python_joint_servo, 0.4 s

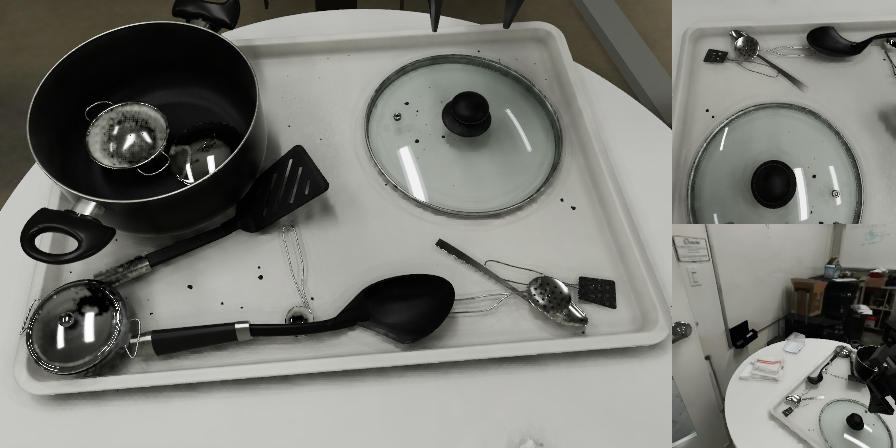R joints 19 125 71 2 10 13, 463 140 153, 64 4 -77, 5 -100 -1, 73. Camera 901 0 539, -45 0 -89, 0 100 -1
arm.servo_j([0.334, 2.178, 1.245, 0.037, 0.171, 0.230])
arm.gripper.move(0.073)

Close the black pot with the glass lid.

arm.servo_j([0.375, 2.234, 1.213, 0.119, 0.214, 0.278])
arm.gripper.move(0.074)
